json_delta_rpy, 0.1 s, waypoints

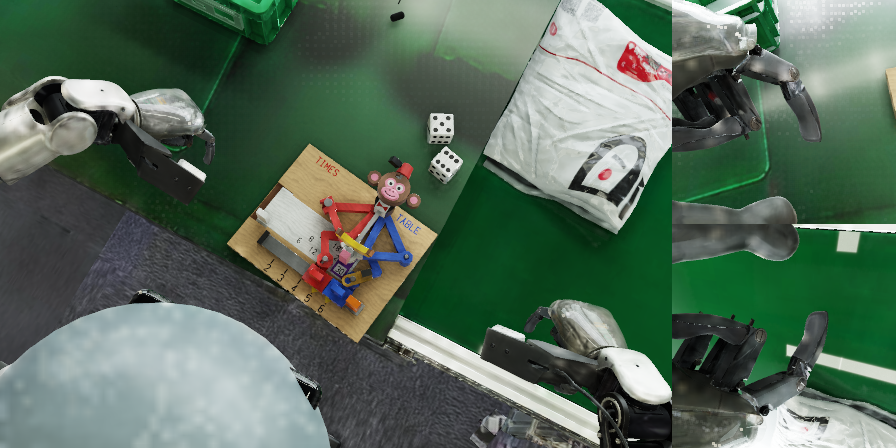R 366 -288 143, -26 17 -95, 90 40 -17, 37, tips 93 96 104, 39 148 135, 15 103 70, -4 109 76, -20 104 68. L 368 275 153, -25 -23 -94, -90 41 14, 38, tips 96 -103 97, 41 -149 134, 15 -102 70, -3 -112 70, -17 -107 70. Camera 141 -94 1157, 24 13 -96, 47 -88 0

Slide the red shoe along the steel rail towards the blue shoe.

{"right": {"position": {"x": -0.2, "y": 0.0, "z": -0.6}, "rotation": {"roll": 0.1, "pitch": 0.0, "yaw": 0.0}, "grip": 0.45, "thumb": {"thumb_x": -0.3, "thumb_y": 0.7, "thumb_z": 0.0}, "index": {"index_x": 0.0, "index_y": -1.3, "index_z": -0.2}, "middle": {"middle_x": 0.0, "middle_y": 0.0, "middle_z": 0.1}}, "left": {"position": {"x": 3.4, "y": 17.0, "z": 5.1}, "rotation": {"roll": 1.5, "pitch": -0.4, "yaw": -1.0}, "grip": 0.48, "thumb": {"thumb_x": -0.3, "thumb_y": -0.5, "thumb_z": 0.0}, "index": {"index_x": 0.0, "index_y": 0.1, "index_z": 0.0}, "middle": {"middle_x": 0.0, "middle_y": 0.0, "middle_z": 0.1}}}
